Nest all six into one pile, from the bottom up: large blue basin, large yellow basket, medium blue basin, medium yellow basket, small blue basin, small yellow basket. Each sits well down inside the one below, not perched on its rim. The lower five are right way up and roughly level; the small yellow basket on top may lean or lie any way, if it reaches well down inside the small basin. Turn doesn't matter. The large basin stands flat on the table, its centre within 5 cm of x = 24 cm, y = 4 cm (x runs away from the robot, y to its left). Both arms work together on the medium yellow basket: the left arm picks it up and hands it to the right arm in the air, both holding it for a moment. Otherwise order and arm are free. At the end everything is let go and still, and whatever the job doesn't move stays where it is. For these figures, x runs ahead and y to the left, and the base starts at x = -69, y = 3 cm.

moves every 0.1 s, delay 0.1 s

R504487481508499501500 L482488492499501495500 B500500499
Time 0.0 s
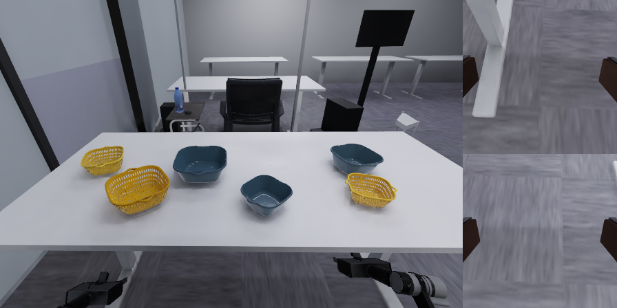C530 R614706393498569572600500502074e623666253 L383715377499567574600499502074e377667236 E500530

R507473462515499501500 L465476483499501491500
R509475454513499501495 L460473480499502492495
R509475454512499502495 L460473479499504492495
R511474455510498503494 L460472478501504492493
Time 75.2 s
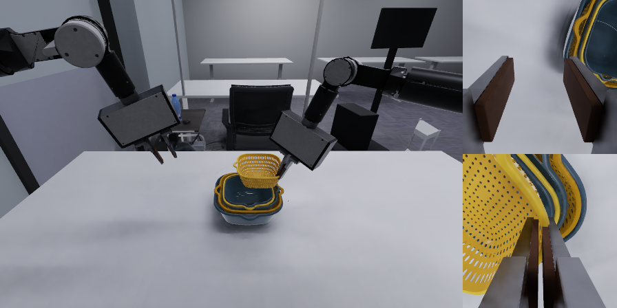C530 R528593377470595510567529432002e624525323 L459573372525594522591470528030e367517318 E500530

R489503499e492503502
hold
hold
hold
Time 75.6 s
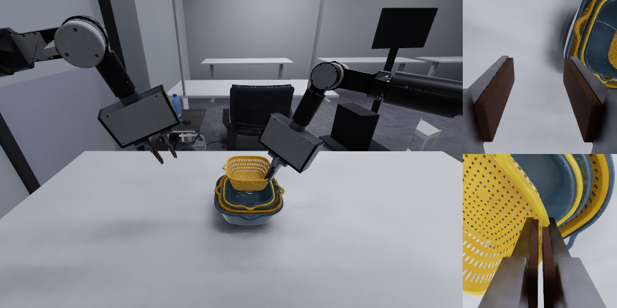C530 R526594377469594509567529432002e620527325 L459573372525594522591470527030e367517319 E500530

hold
R500505500
R500511499
R501513499499500499499
R501513499
R500512500
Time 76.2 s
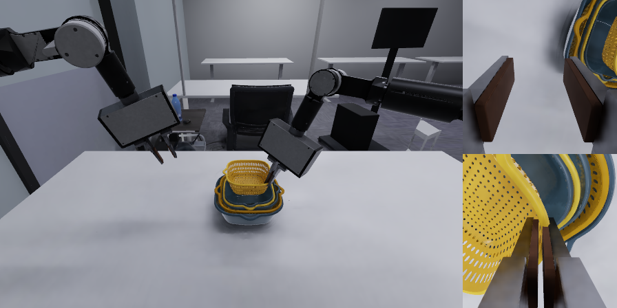C530 R526598376469595509568528432002e620529325 L459573372525594522591470527030e367517319 E500530

R501512500
R501513500
R500513500
R500513500
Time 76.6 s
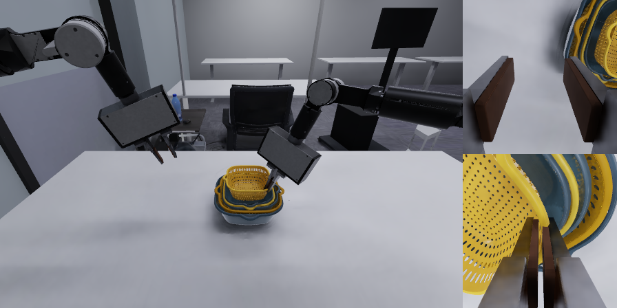C530 R526604376469595508568528432002e620531326 L459573372525594522591470527030e367517319 E500530

R501513500
R501512500
R500513500
R500509500
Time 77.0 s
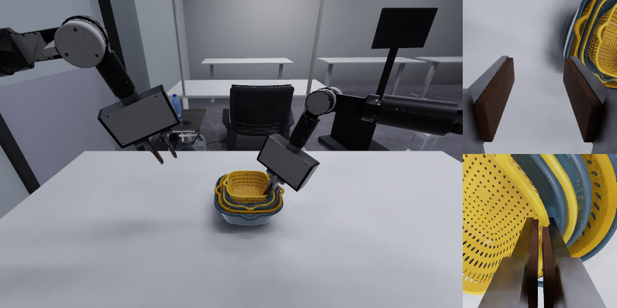C530 R526610376469595508568528432002e621534327 L459573372525594522591470527030e367517319 E500530

R501505500
R500503500500501500514
R499501501500501500508
R498499502500500500505
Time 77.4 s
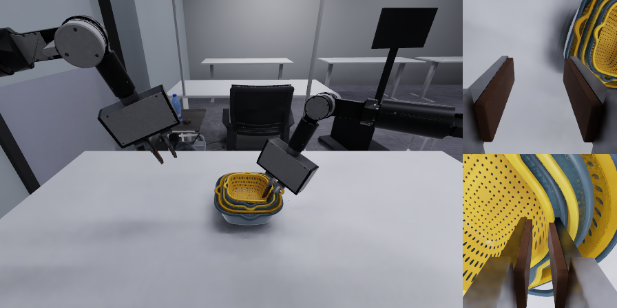C530 R525611376469595509567528432011e621534327 L459573372525594522591470527030e367517319 E500530

R498499502
R500494500
R502489498
R504478496
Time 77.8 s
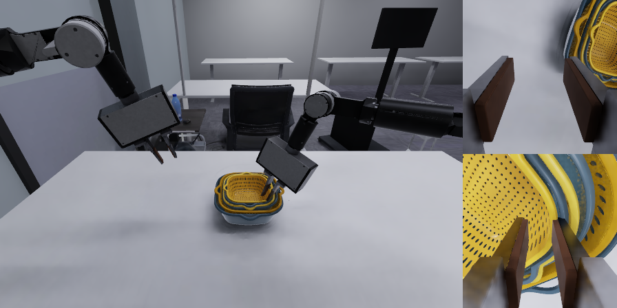C530 R525610377469595508567528432014e620533327 L459573372525594522591470527030e367517318 E500530

R506469494
R517463492500500500516
R529458490500501500516
R536462491500501500505
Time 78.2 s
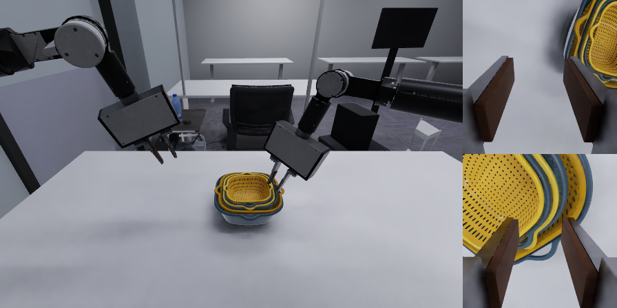C530 R533593373470595508568527432030e627526322 L459573372525594522591470527030e367517319 E500530

R540467491
R542468490
R542468490
R542469491
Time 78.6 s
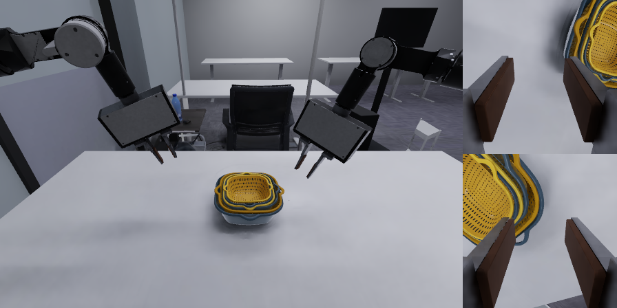C530 R551579368470595508567527431030e641519315 L459573372525594522591470527030e367517319 E500530

R543468491
R523482495
R504496499
hold
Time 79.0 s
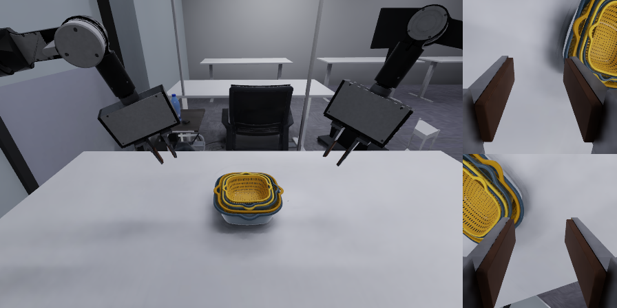C530 R562571365470595508567527431030e650516309 L460573372525594522591470527030e367517319 E500530

hold
hold
hold
hold
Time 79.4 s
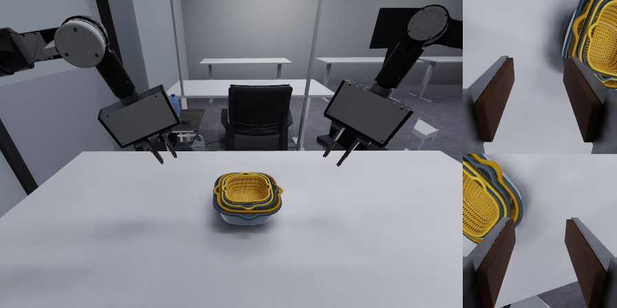C530 R562571365470595508567527431030e650516309 L459573372525594522591470527030e367517319 E500530

hold
hold
hold
hold
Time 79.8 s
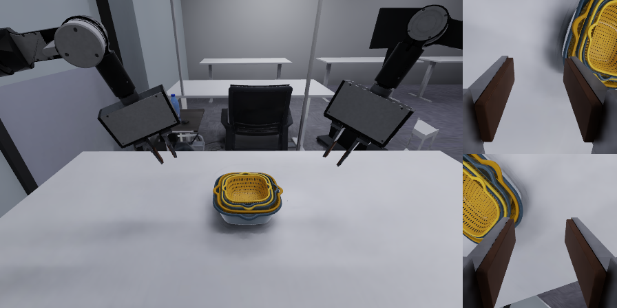C530 R562571365470595508567527431030e650516309 L459573372525594522591470527030e367517319 E500530

hold
hold
hold
hold
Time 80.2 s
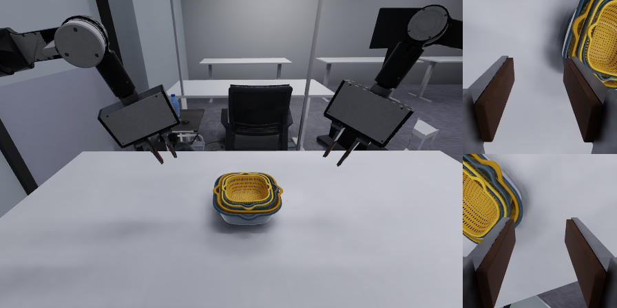C530 R562571365470595508567527431030e650516309 L459573372525594522591470527030e367517319 E500530

done
